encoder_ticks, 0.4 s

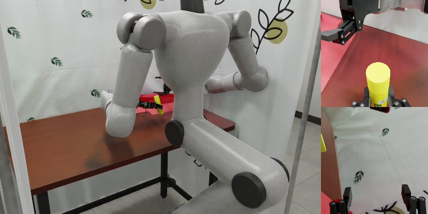R joints -3 35 -11 -73 -58 -67 -23, 404 -169 160, 48 87 15, 22 -28 94, 71. L joints -10 11 32 -80 -6 19 -64, 317 -105 77, -7 -94 -33, -95 -4 32, 24. Camera -754 763 577, 72 -60 -34, -63 -77 1
2012,2443,1924,1215,1387,1291,1784,71,1931,2177,2410,1141,1976,2259,1318,24

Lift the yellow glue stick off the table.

2100,2463,1812,1260,1064,1325,1459,71,1922,2186,2372,1168,1808,2438,1300,0
